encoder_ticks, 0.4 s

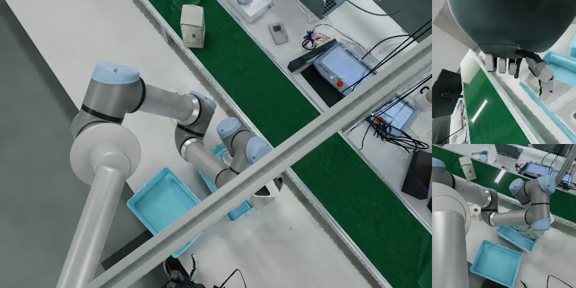R joints -3 -84 119 -184 -117 91, -25 -11 135, 31 95 3, -95 30 7, 96, tips 39 54 200, 47 167 207, 32 113 125, 3 132 142, -23 143 118. L joints -32 -154 -117 93 124 191, 432 98 249, 36 27 -89, 21 -96 -21, 88, tips -28 64 201, -35 167 209, -19 114 125, -3 124 104, 16 127 84. Camera 152 3 1516, 14 23 -96, 86 -51 0
2011,1098,3403,-43,713,3087,96,39,54,200,47,167,207,32,113,125,3,132,142,-23,143,118,1682,297,713,3108,3464,4217,88,-28,64,201,-35,167,209,-19,114,125,-3,124,104,16,127,84

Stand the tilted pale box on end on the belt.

2011,1098,3403,-43,713,3087,96,39,54,200,47,167,207,32,113,125,3,132,142,-23,143,118,1942,100,1018,3301,3199,4434,96,-28,65,201,-35,167,209,-19,114,125,-3,124,104,16,127,84
